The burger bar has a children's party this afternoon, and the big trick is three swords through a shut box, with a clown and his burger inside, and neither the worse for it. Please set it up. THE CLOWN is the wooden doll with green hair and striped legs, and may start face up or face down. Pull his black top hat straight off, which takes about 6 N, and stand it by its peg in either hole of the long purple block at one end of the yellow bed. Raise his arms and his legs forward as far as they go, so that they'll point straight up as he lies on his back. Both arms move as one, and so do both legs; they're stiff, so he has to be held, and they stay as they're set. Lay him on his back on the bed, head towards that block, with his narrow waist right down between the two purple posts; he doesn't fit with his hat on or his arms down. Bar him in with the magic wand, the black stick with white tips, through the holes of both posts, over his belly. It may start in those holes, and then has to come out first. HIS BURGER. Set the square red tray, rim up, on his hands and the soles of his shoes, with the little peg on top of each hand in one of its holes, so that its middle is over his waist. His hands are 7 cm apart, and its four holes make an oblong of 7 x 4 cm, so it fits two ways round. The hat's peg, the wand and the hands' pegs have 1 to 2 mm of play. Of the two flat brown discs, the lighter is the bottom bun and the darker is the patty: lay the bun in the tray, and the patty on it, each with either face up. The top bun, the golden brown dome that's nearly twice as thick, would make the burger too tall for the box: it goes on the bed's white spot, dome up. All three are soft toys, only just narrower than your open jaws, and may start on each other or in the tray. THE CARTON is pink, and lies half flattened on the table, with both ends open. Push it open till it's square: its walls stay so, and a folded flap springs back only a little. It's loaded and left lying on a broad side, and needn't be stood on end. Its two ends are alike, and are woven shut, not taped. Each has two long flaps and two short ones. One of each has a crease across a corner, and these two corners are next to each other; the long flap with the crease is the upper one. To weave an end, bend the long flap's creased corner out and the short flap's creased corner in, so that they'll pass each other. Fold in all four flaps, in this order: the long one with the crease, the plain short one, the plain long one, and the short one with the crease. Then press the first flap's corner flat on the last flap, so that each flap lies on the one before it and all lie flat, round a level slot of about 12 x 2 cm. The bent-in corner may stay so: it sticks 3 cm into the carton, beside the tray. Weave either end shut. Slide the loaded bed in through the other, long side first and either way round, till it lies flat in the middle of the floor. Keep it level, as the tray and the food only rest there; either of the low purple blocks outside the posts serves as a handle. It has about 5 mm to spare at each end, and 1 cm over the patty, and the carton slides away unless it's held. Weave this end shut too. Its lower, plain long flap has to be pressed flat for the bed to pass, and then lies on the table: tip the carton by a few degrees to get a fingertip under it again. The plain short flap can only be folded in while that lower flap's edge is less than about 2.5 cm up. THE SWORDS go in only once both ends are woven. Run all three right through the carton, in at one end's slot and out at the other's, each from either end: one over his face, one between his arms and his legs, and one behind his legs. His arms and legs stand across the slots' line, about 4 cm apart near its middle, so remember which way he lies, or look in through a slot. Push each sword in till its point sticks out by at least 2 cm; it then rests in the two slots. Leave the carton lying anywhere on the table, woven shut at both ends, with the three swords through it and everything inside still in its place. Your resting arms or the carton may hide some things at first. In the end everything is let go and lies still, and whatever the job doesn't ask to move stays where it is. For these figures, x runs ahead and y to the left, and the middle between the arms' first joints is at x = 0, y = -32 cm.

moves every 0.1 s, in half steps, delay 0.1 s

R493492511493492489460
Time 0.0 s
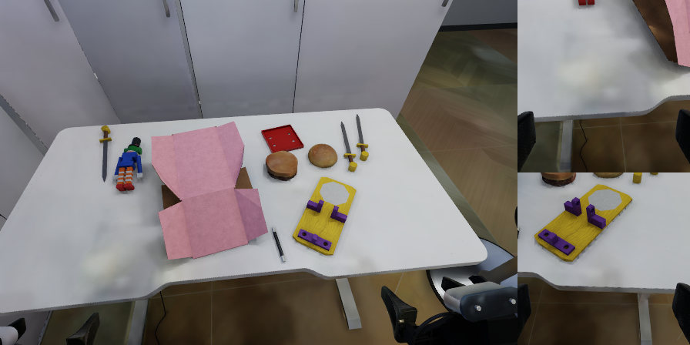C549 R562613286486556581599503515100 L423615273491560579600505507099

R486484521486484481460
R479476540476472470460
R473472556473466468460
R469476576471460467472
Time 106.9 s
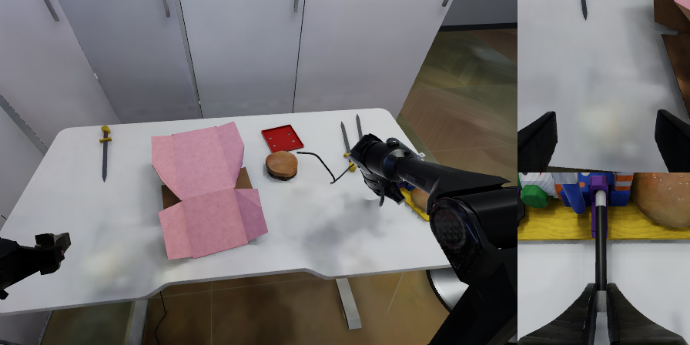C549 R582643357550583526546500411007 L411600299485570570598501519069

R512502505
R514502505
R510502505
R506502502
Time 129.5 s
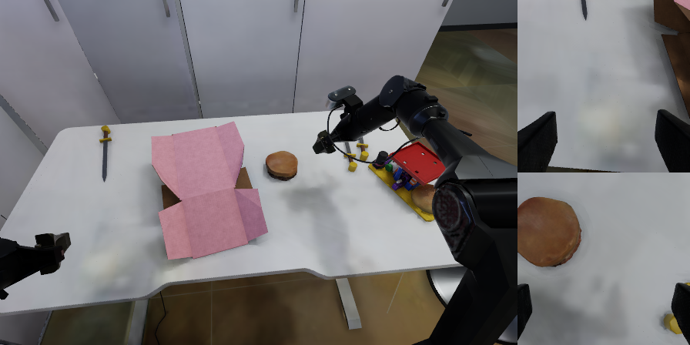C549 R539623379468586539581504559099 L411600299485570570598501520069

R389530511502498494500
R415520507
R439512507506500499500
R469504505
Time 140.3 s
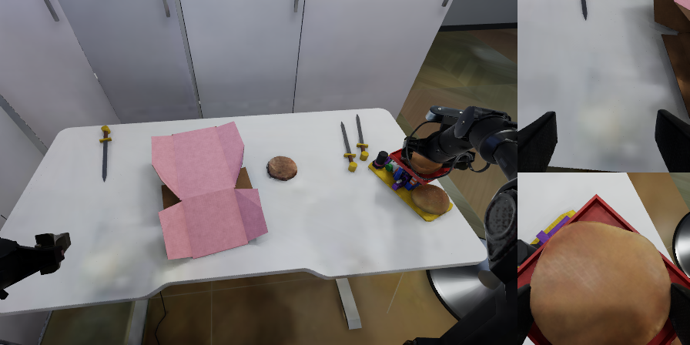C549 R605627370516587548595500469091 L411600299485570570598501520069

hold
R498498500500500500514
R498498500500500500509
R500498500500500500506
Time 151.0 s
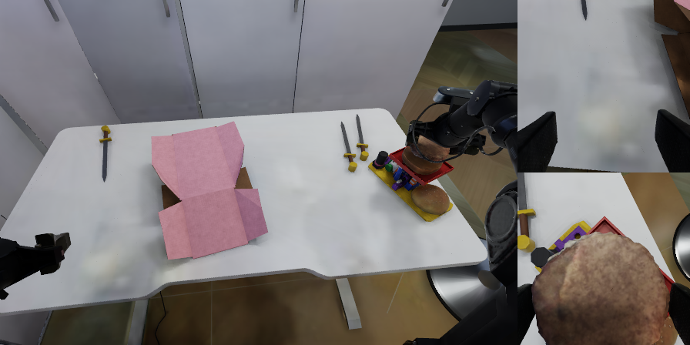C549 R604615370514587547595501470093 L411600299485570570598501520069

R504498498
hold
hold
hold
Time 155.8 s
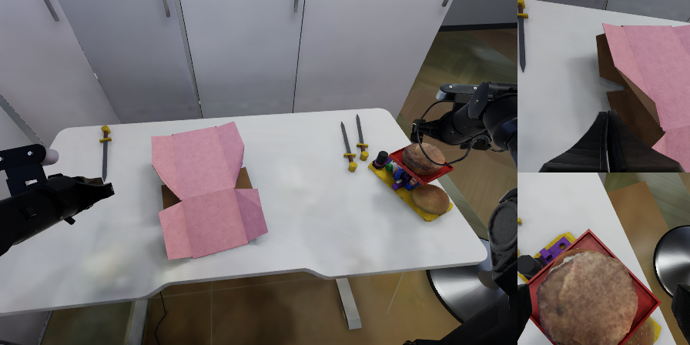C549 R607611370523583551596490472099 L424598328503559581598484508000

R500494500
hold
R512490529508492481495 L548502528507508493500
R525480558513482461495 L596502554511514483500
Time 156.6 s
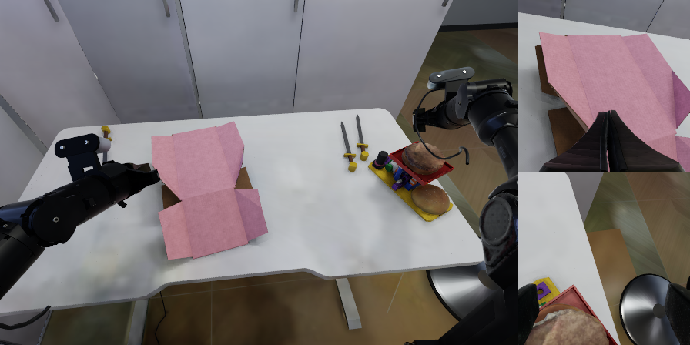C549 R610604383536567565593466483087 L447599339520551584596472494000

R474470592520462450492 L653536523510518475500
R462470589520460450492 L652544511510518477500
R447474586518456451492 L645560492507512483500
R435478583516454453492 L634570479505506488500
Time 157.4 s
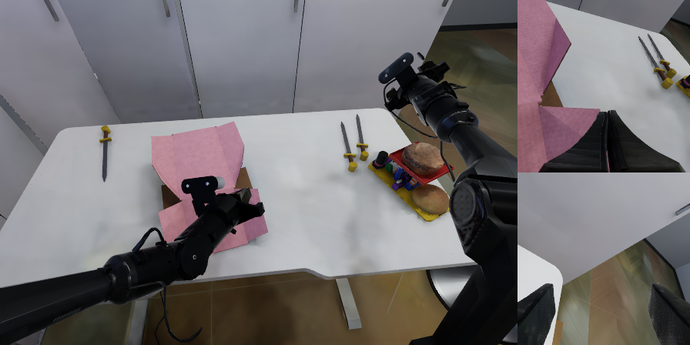C549 R591593411520528594561421511063 L495623334536541584590462480000

R387498549517450459492 L473616415497476556500
R384500544517450459492 L457600420497478558500
R379504534517450461492 L451570438500484550500
R375510528519450461492 L454550450501488540500
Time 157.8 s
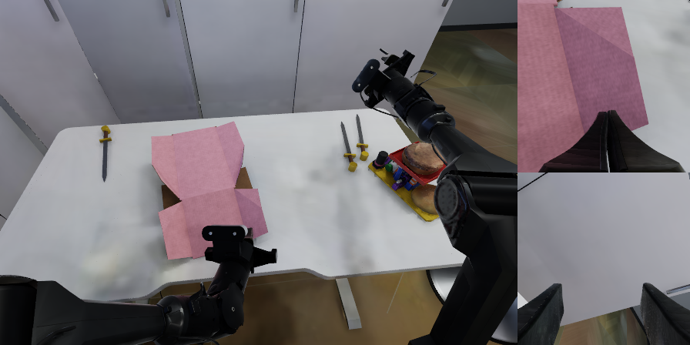C549 R574590417500517599540410515052 L493639322516548586599486490000

R370518515517448463492 L466528471500492524500
R365526507517446465492 L477516486499496514500
R364534494515446467495 L484508495497498508500
R363542486513444469500 L488508497498500506500
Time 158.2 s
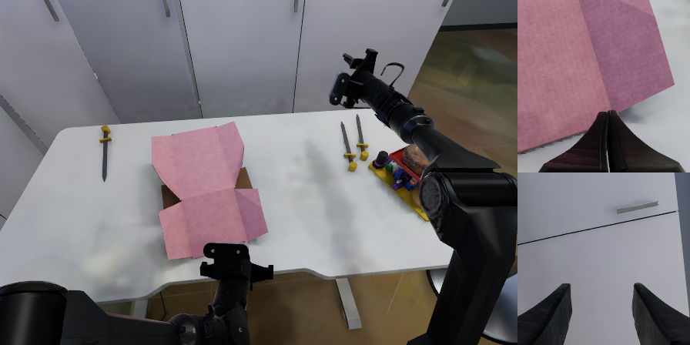C549 R552591420472509596515402513041 L490643318506549587600498494000

R364550474511442471500 L488506497
R367558465509442471500 L490506497
R370566451506442472500 L492506497
R374570443506442472500 L494502498
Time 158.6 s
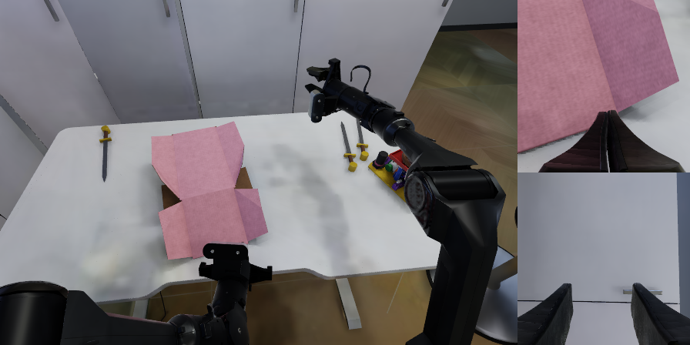C549 R527598414440510580492400506041 L489643317505549587600500494000

R381576434504440474500
R388580426502440474500
R401586417500440474500
R407590410498438476500
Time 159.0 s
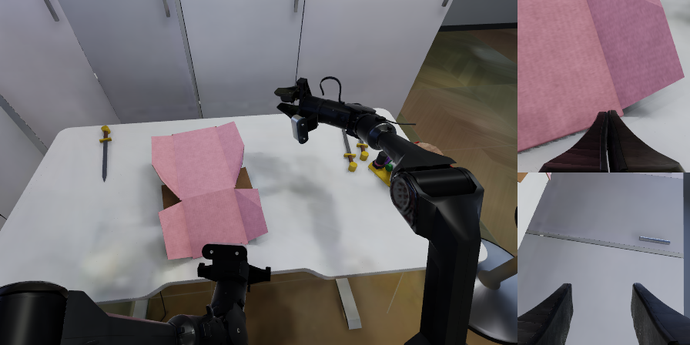C549 R507608401418518555477403497041 L488644317505550587600501494000

R425586411496444478500
R439580417494450481500
R459564434495462486500
R472552451495472490500
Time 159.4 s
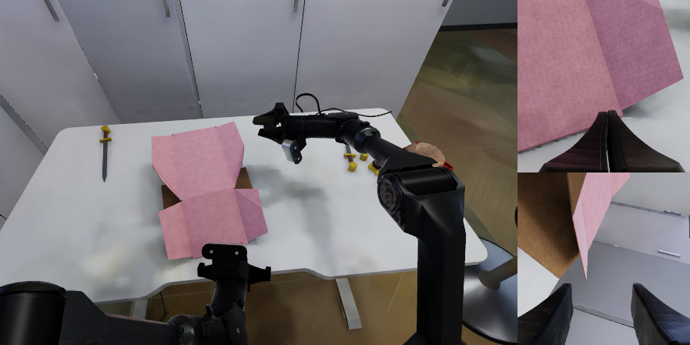C549 R496618388409527530469406491041 L488643317505550587600500494000

R486534475497484494500
R495524492496494498500
R500516502
R502514504
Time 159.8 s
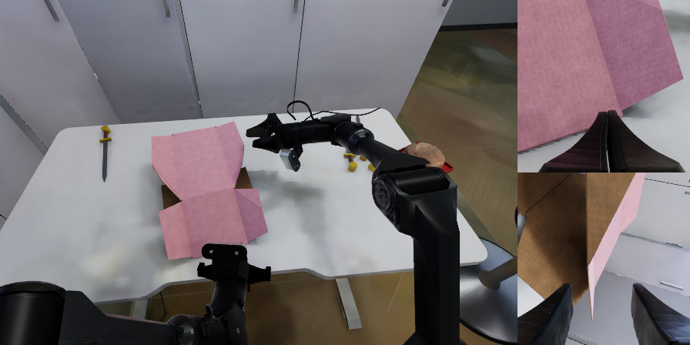C549 R493622382407531520466407487041 L488643317505550587600500494000

R502514504
R501514506
R502512504
R502508504
R502502504
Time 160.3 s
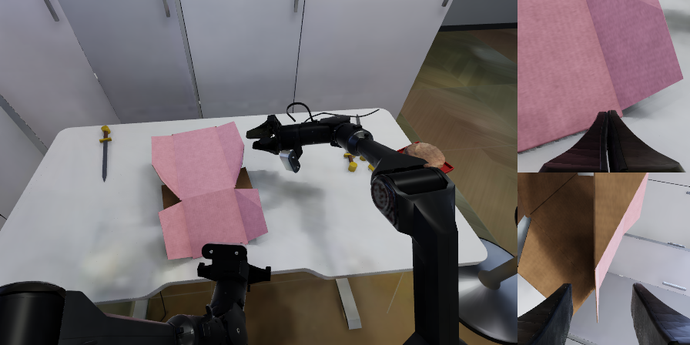C549 R493623383407531519466407488041 L488643317505550587600500494000

hold
hold
hold
R488506505 L499512506
R473512508 L499522510
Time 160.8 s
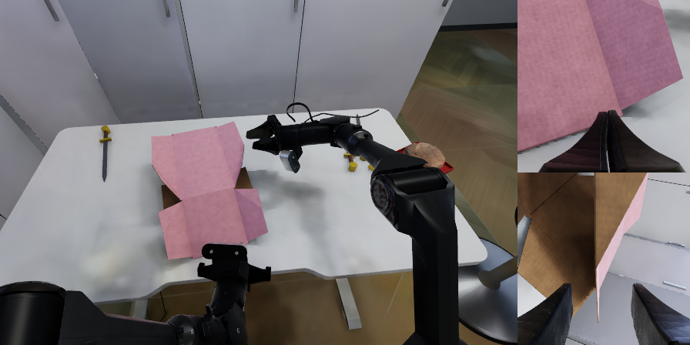C549 R493624383407531519467406489041 L488643317505550587600500494000

R463514513500502502500 L497530514
R455512512 L499534516
R467506507 L499524512
R471504508 L501518510
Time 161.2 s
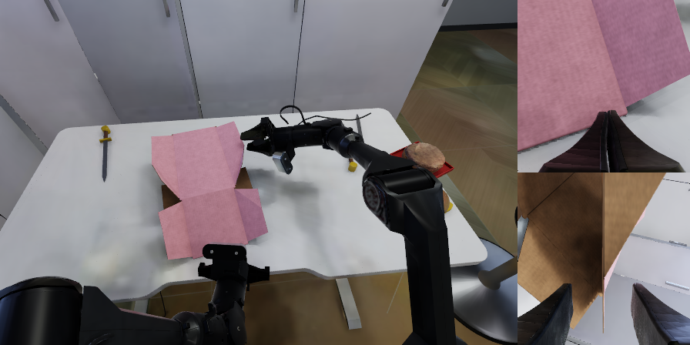C549 R488626384407531520467406489041 L488647319505550586600500494000

R473504508500500502500 L501512510
R475504510 L499512510
R481502506 L499510508
R483500507 L499508506
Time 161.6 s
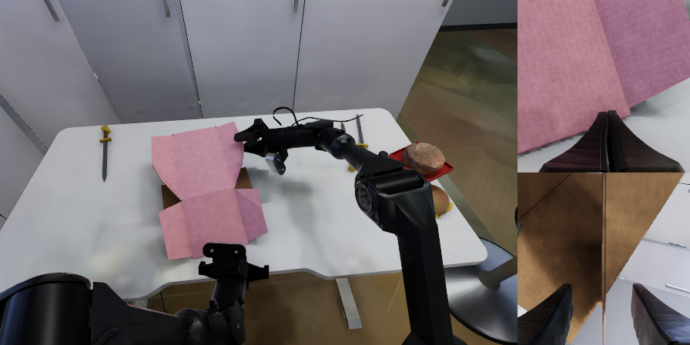C549 R484628385407530519468406489041 L487649320505550586600500494000

R481500506500502502500 L501508506
R479500506 L499508508
R479502506 L499508508
R482502504 L501506508
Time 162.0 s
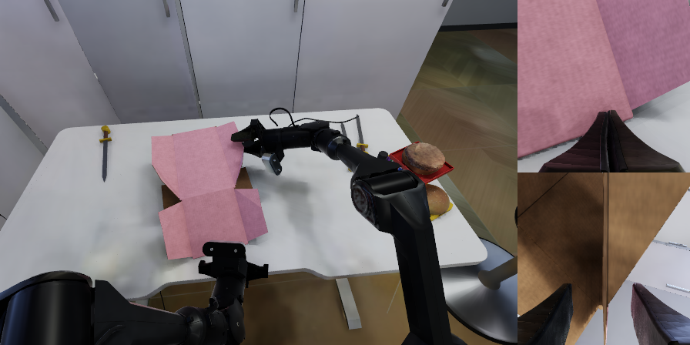C549 R482629386406529520468406490041 L487649321505550586600500494000

R488498505 L501506506
R492496503 L502506504
R496494504 L502504502
R498496502 L504504502
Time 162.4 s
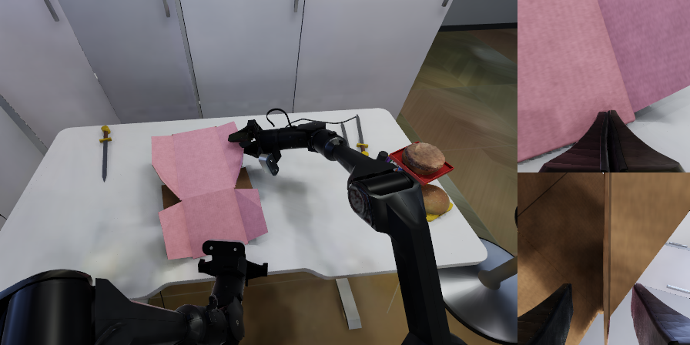C549 R480629386406529520468406490041 L487649321505550586600500494000

R498496502 L502506502
R498496502 L502504502
R498496502
R498496502
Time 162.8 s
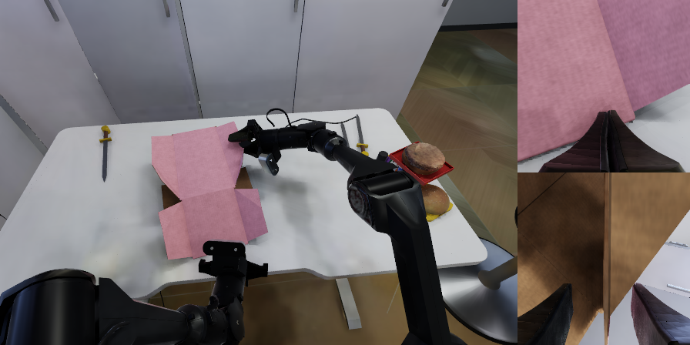C549 R480629386407529520468406490041 L487650321505550586600500494000

R498496500
hold
R500498500500500500460
R500500500500500500460
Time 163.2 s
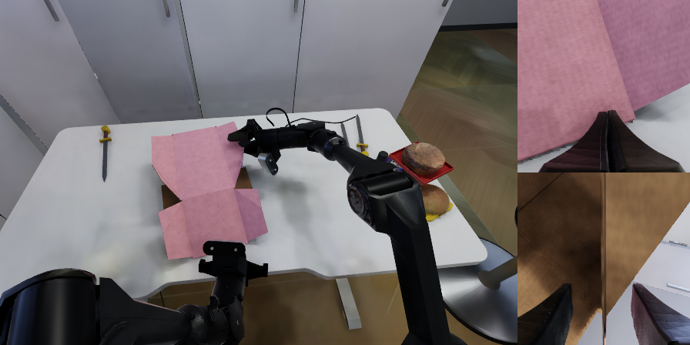C549 R480629386407529520468406490033 L487650321505550586600500494000

R500500500500500500474
R500498500500500500494
hold
hold
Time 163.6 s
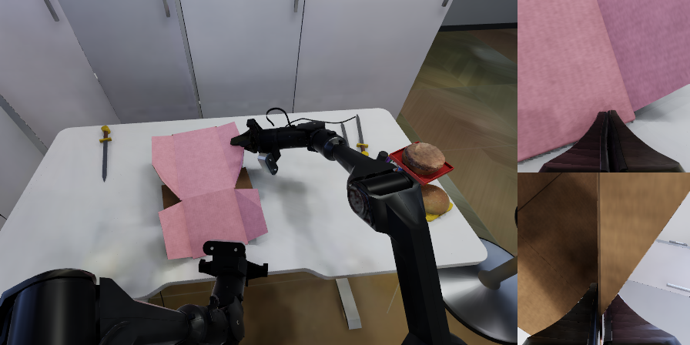C549 R480629386407529520468406490003 L487650322505550586600500494000

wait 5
R500498498
R500496496
R503490492
R503486486
R506478480
R506472474 L500500502
R507470464
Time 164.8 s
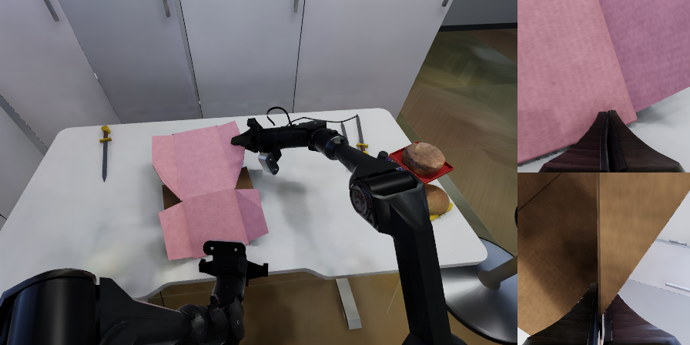C549 R481627385407530521467406489003 L487650322506550586600500493000

R510468459
R510468455 L498500502
R510470451496498504498 L496500502
R511472447496498504498 L496500500
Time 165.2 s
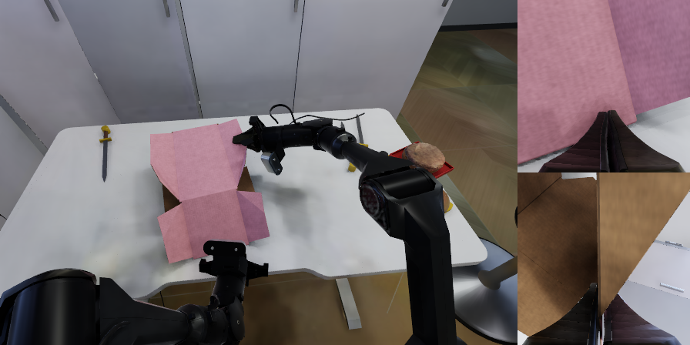C549 R483621380407530522467406488003 L487650322506550586600500493000

R511476443496498504498 L496500498
R511480441496498502498 L496500496
R511484439496496502498 L497502494
R509490441496496502498 L497500492
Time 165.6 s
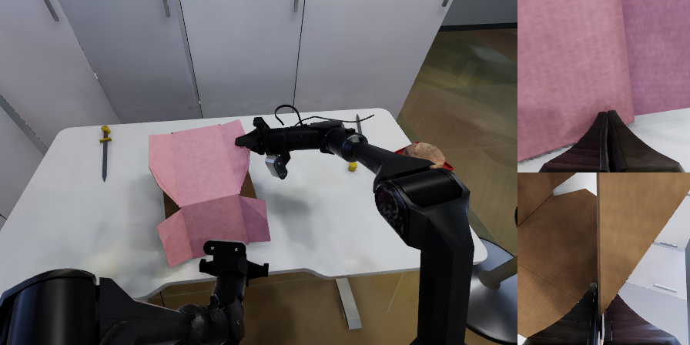C549 R485617372407529523467406489003 L488650321506550586600500493000

R509494445496496502498 L497500494
R504498456496496502498 L495500494
R503500460496496502498 L492500495
R503502462496496502498 L492500495
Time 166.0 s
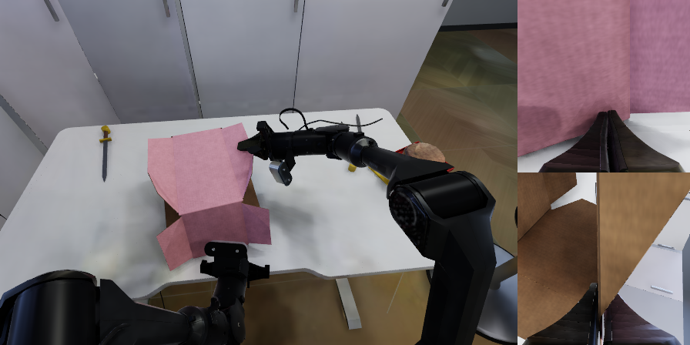C549 R487615367407529523468406489003 L488650321507550586600500492000

R501504464496496502498 L492500495
R501504470496496502498 L492500495
R501504470496496502498 L492500495
R501504468496496502498 L492500495
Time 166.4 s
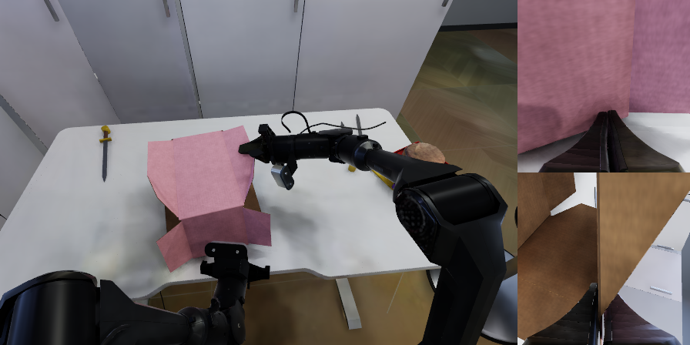C549 R488615364407529523468406490003 L488650320507550586600500492000

R501504470 L494498498
R500504474 L496496500
R498504476 L498496500
R498504478498494500498 L498496500
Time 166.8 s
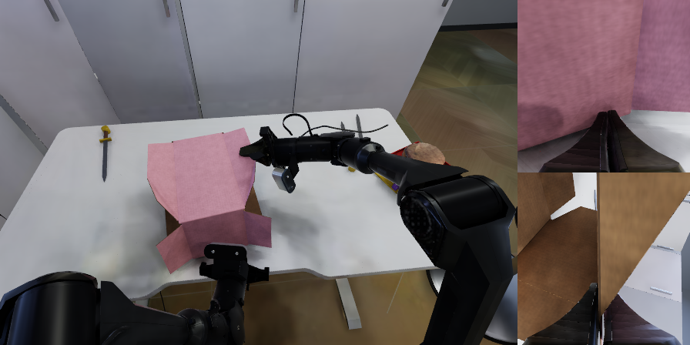C549 R488615362407529523468406490003 L488650320506551586600501492000

R498504480498494500498 L498496502
R498504482 L498496502
R498504482
R498504482
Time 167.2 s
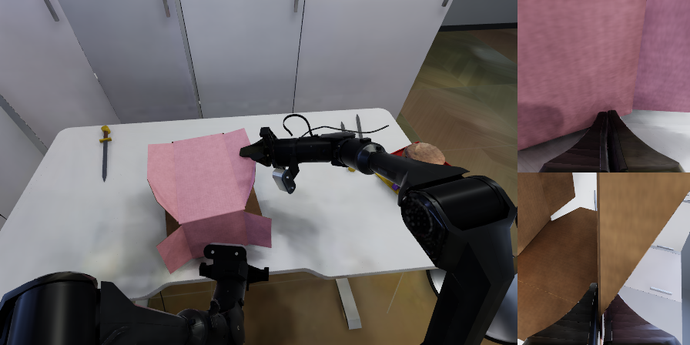C549 R488615362407529523468406490003 L487650320506550586600501493000

R497504484
R497504486
R497502490
R497502492
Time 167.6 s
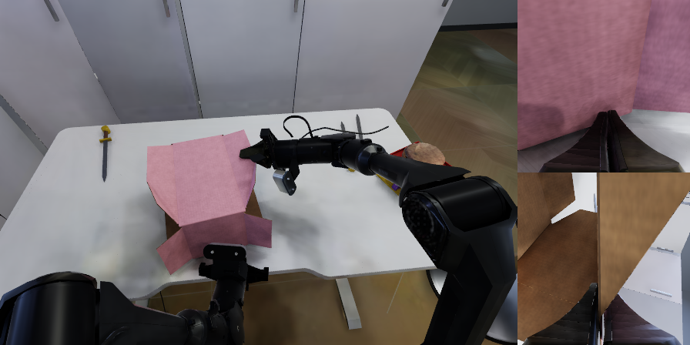C549 R488615360407529521469406490003 L487650320506550586600501493000

R498502496
hold
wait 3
L499482486
L500462474
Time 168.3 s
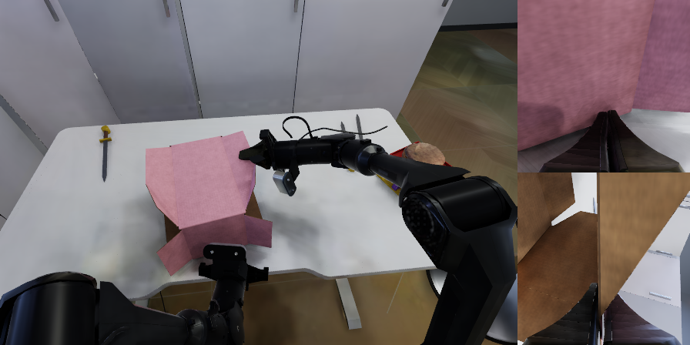C549 R488615359406529520469406490003 L487649320506550586600500494000

L509446471493498483500
L521442470487500469500
R502500504 L533440471480504452500
R502500504 L547436472477510442500
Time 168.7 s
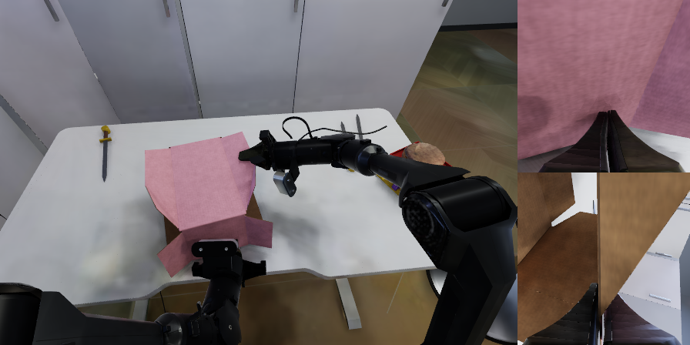C549 R488615359406529519469406490003 L486639317507550587599488499000

R502500504 L548424474477514436500
R502500504 L544412476480516434500
R502500504 L527386488491524439500
R502500504 L510368499501532446500
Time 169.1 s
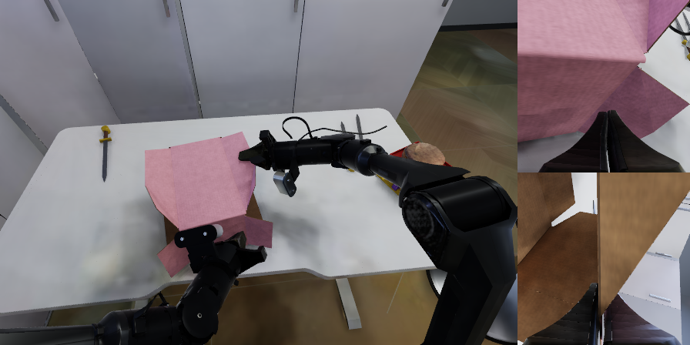C549 R488615359406529519469406490003 L490621315530549581586450498000

R502500504 L477366512519538469500
L452374516533542493500
L428406502540542523500
L413434485542538544500
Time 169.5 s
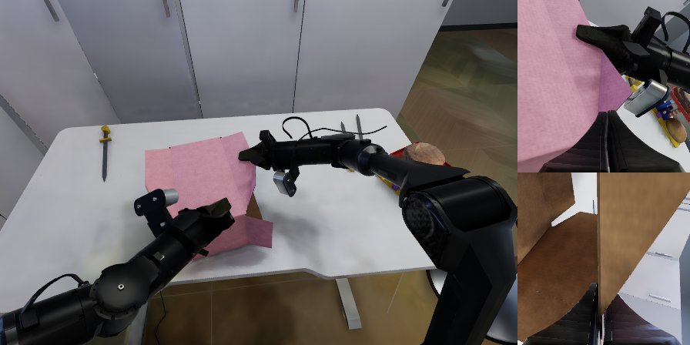C549 R488615359406529519469406490003 L481600320546533583577439482000

L411470464537532559500
L412492450530528567500
L410544452506518567500
L403586456483508563500
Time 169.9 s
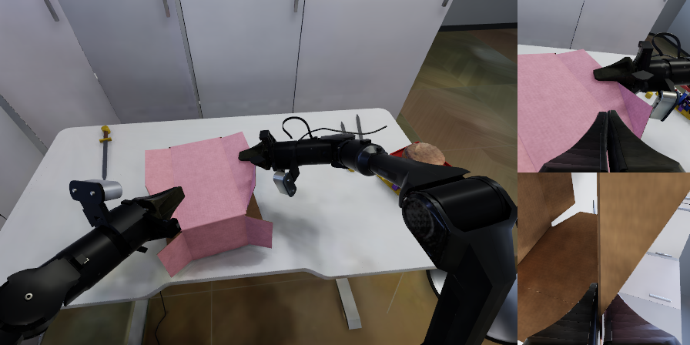C549 R488615359406529519469406490003 L460592316545529585589473462000

L414622471456500540500
L428636478442496521500
L446628479438492501500
L456622478437490489500
